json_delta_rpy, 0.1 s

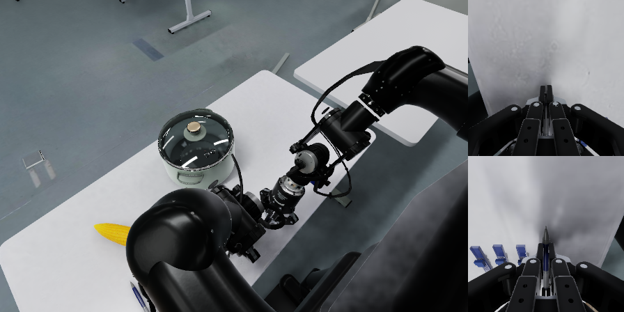R 289 -20 19, -1 37 -93, -100 -2 0, 8. L 287 99 18, 0 0 -100, 100 2 0, 5. Camera 166 219 725, 43 -36 -83, -64 -77 0

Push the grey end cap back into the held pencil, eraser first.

{"right": {"grip": 0.00}, "left": {"grip": 0.36}}
